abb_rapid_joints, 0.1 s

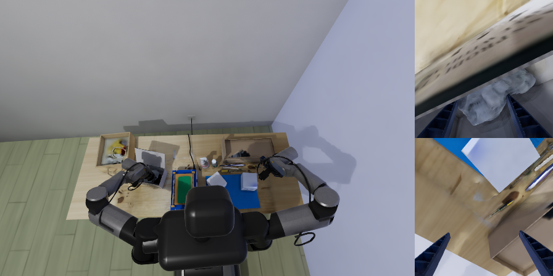R joints -76 -104 86 -109 86 -62 -14, 325 -427 181, 7 -5 -100, 77 64 3, 101. L joints -59 76 -80 -91 -92 -49 107, 377 341 43, 8 -7 -99, 72 69 0, 65. Camera 21 -26 1299, 44 -2 -90, -7 -100 -1
T_ROB_R: MoveAbsJ [-75.6,-103.5,85.9,-108.9,85.6,-61.9,-14.4], vmax, fine, tool0;
T_ROB_R: g_MoveTo 100.6;
T_ROB_L: MoveAbsJ [-58.5,75.6,-79.5,-90.8,-92.5,-49.1,107.4], vmax, fine, tool0;
T_ROB_L: g_MoveTo 65.1;

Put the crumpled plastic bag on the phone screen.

T_ROB_R: g_MoveTo 100.9;
T_ROB_L: MoveAbsJ [-57.4,74.7,-78.3,-89.8,-92.7,-49.8,108.0], vmax, fine, tool0;
T_ROB_L: g_MoveTo 84.4;
